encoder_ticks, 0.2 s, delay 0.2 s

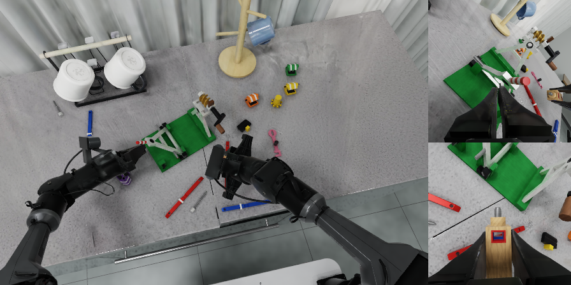R joints 29 95 -69 0 30 -32, 375 -73 75, 51 29 -81, 81 -48 34, 26. L joints 1 111 -67 -93 58 77, 451 142 78, 48 -81 -34, -48 -57 67, 0. Camera 141 -2 759, 39 -7 -92, -20 -98 -1
2377,3130,1262,2049,2389,1688,26,2060,3312,1280,986,2707,2923,0

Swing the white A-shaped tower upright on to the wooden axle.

2397,3218,1137,2182,2369,1369,0,2060,3312,1280,985,2707,2923,0
